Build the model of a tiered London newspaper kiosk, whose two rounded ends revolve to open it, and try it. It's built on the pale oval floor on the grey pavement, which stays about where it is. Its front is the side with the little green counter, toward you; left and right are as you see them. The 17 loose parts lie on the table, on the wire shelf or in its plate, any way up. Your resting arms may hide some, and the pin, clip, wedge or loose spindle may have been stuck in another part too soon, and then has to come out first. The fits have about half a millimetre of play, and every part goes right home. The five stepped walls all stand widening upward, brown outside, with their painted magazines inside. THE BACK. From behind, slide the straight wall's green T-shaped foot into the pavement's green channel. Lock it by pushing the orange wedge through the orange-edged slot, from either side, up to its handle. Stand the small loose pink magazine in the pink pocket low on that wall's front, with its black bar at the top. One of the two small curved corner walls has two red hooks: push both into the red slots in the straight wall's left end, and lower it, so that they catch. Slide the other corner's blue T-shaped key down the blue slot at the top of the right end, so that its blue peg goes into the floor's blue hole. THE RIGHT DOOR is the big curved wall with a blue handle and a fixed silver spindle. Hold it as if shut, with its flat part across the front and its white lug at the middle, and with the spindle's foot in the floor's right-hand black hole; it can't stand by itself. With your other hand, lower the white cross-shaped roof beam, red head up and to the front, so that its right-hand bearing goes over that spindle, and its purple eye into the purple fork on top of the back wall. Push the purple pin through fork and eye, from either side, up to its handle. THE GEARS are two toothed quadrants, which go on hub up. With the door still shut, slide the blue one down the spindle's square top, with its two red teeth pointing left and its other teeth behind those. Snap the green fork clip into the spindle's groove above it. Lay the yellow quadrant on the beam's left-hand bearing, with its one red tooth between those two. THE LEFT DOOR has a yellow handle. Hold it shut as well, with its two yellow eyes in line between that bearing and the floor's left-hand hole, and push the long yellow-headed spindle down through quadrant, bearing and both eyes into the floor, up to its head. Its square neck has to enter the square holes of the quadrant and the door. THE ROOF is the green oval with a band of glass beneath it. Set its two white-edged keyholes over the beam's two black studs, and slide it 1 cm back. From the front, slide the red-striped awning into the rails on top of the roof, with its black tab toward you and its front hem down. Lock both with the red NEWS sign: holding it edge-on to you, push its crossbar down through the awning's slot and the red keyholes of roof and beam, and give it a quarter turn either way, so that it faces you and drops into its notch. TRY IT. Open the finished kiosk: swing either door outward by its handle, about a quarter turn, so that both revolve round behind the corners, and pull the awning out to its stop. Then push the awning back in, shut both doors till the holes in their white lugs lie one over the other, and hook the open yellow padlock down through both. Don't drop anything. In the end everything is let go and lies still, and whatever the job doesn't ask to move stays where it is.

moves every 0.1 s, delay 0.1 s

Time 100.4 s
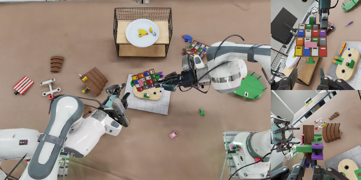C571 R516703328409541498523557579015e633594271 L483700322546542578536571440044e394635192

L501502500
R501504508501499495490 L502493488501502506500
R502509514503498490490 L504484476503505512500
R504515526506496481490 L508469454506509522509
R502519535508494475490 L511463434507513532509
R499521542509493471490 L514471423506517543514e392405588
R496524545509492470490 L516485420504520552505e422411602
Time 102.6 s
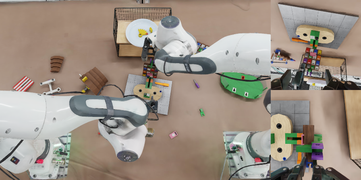C571 R523734365496600499517501599015e599609294 L504717319518564574402514512067e401599271

R504499507501502496490 L507584502494507515500
R504499507501502496490 L505559492495505511500
R504499507501502496490 L504537485496504509500
R503500506501501497490 L502521481498504507500
R502501505 L501514480498504506500
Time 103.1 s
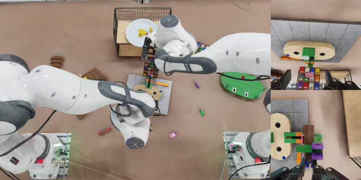C571 R524733366498600500517500598015e599609294 L506738325514569571401505515067e413609288

R501502503 L499514481498504506500
R500503502 L496515482498504507500
R500502501 L495515485498503506500
L494515489498501505500
L493512493498500504500
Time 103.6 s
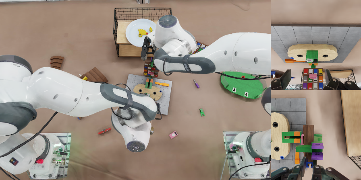C571 R524734367500600500518500598015e599610295 L507739322515569571402502519067e415609288

L494508497498499502500
L496503499
L498499500
L499497501
L500496501
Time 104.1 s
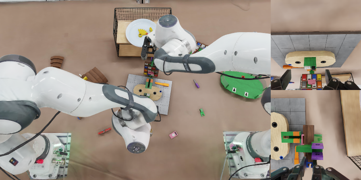C571 R524734367500600500518500598015e599610295 L505742320513571569402499519067e416611289

L500496502
L501496502
L501496502
L501496502
L501496501
L500496500
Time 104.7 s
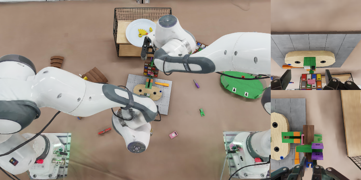C571 R524734367500600500518500598015e599610295 L506742321513571569402500518067e416611289

L500497500
L500498499
hold
L499501498
L499501498
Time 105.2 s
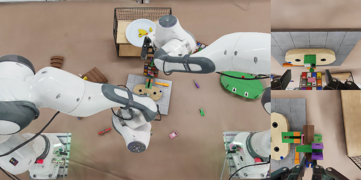C571 R524734367500600500518500598015e599610295 L506741321513570570402500518067e415610289

L499501498
L499501498
L498501499
L498501499
L498501500
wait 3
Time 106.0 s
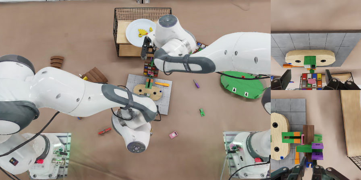C571 R524734367500600500518500598015e599610295 L505741321513571569402500518067e415610289

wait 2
L502502502
L503505504
L504511508
L506516512501501500500
L508519514
L510522514
L512524513
L514524512
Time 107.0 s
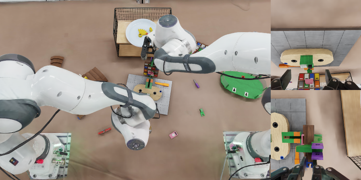C571 R524734367500600500518500598015e599610295 L504743324512570570402498518067e416611290

L516524513
L517524513
L517524513
L517524512
L517524511
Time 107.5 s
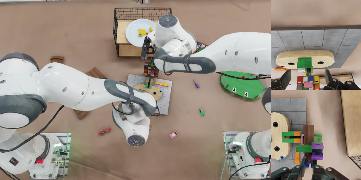C571 R524734367500600500518500598015e599610295 L504747328512570570402498519067e417613293

L516523511
L516521509
L515519507
L514517505
L514515504
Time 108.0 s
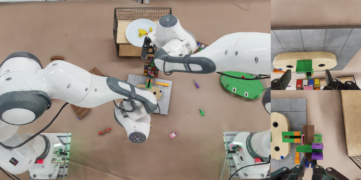C571 R524734367500600500518500598015e599610295 L505750330511571570402498519067e419616295

L513514504
L513514504
L513514504
L511514502
L508512500
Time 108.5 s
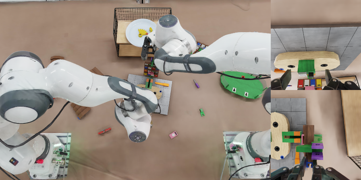C571 R524734367500600500518500598015e599610295 L507751331513570570402499519067e419617296

L505508498
L502502499
L500497500
L498494501
L498494502
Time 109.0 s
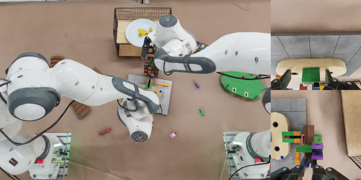C571 R524734367500600500518500598015e599610295 L509755331514571569402500519067e422620298

L497494501
L497494501
L497495501
L497495500
L498495500
L497496499
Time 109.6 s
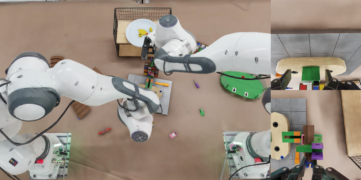C571 R524734367500600500518500598015e599610295 L509754331513571570402500519067e422620298

L497498499
L496499498
L496500498
L497501499
hold
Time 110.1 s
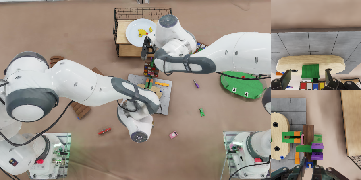C571 R524734367500600500518500598015e599610295 L509753331514570570402499520067e421619297

hold
hold
hold
L500500500499500500460
L500500500499500500460
L500500500499500500460
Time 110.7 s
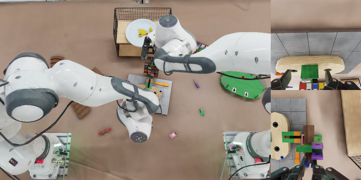C571 R524734367500600500518500598015e599610295 L509753331514570570402499520059e421619297

L500500500499500500460
L501501500499500500464
L501501500499500500465
L501501500499500500465
L501501500499500500465
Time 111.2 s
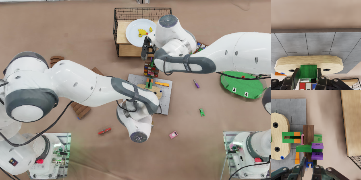C571 R524734367500600500518500598015e599610295 L508753331513570570402499519035e421619297

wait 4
L501502500
L501504500
L501504500
L501504500
L501504500
L501504500
L501504500
L501504500
L501504500
L501504500
R500502500 L501504500
R500504499 L501504500
R500505497 L501504500
R500506495 L501504500
R499504495 L501504500
R499503495 L501504500
R499501497 L501504500
R499500498 L501504500
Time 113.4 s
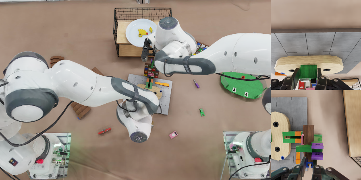C571 R524735366500600500517500598015e599610295 L508753331513570570402499519035e421619297

L501504500
L501504500
L501504500
L501504500
L501504500
L501504500
R499500499 L501504500
R499500498 L501504500
R499500498500500500490 L501504500
R500500497 L501504500
R500500496 L501504500
R500499496 L501504500
R500499496 L501504500
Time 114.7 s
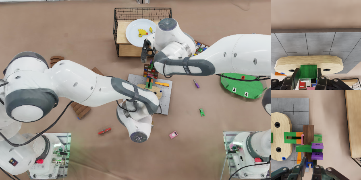C571 R523736364500600500517500599015e599610294 L508753331513570570402499519035e421619297

R500499496 L501504500
R501499497 L501504500
R501499497 L501504500
R501499497 L501504500
R501499497 L501504500
R501499497 L501504500
R501499498 L501504500
L501504500
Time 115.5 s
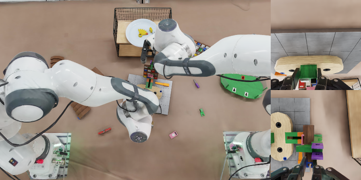C571 R523735364500600500517500599015e599609294 L508753331513570570402499519035e421619297

L501504500
L501504500
L501504500
R500500499 L501504500
R499500496 L501504500
R499500496 L501504500
R499500494 L501504500
R499500492 L501504500
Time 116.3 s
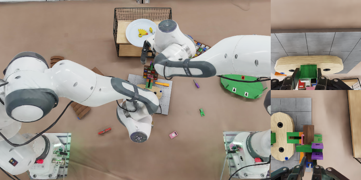C571 R523735362500600500517500599015e599609293 L508753331513570570402499519035e421619297

R499500491 L501504500
R499500491 L501504500
R499500494 L501504500
R499500494 L501504500
R499500494 L501504500
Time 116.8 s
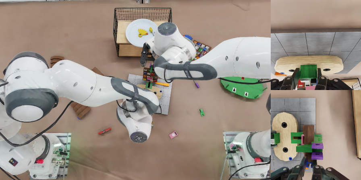C571 R522735359499600500517500599015e600608292 L508753331513570570402499519035e421619297

R500500496 L501504500
R499500494 L501504500
R499500493 L501504500
R500500495 L501504500
R499500494 L501504500
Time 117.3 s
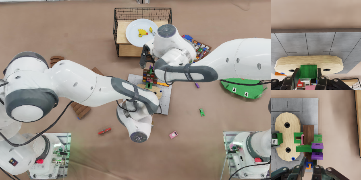C571 R522735356499600500517500598015e600608291 L508753331513570570402499519035e421619297

R499500494 L501504500
R500500496 L501504500
R499500495 L501504500
R499500494 L501504500
R499500492 L501504500
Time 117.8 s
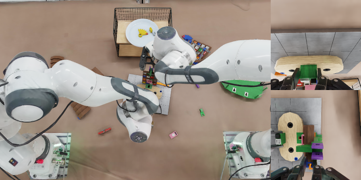C571 R522735354499600500517500598015e600607290 L508753331513570570402499519035e421619297

R499500491 L501504500
R499500494 L501504500
R499500494 L501504500
R499500494 L501504500
R500500496 L501504500
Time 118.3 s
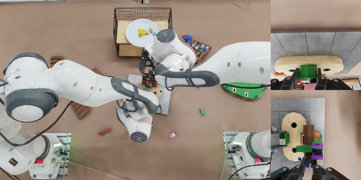C571 R521735351499600500517501598015e601606289 L508753331513570570402499519035e421619297

R499500495 L501504500
R499500494 L501504500
R499500495 L501504500
R499500493 L501504500
R499500490501500500490 L501504500
